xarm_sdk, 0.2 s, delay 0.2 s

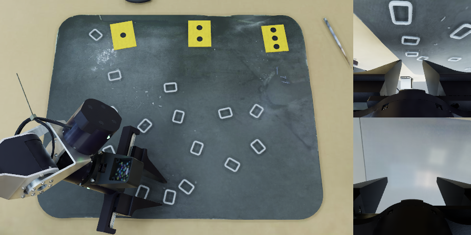R 233 -359 174, 98 -19 2, 19 97 -12, 88. L 111 31 33, -15 -71 -69, 98 -21 0, 36. Camera -7 -5 706, 35 0 -94, -1 -100 -1
right.set_servo_cartesian([232.9, -358.7, 174.2, -79.4, 82.7, -90.3])
right.set_gripper_position(850)
left.set_servo_cartesian([110.8, 30.9, 32.7, 179.8, 46.2, 77.7])
left.set_gripper_position(345)

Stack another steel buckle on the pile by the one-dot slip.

left.set_servo_cartesian([109.5, 27.3, 26.5, 179.5, 45.8, 78.2])
left.set_gripper_position(349)
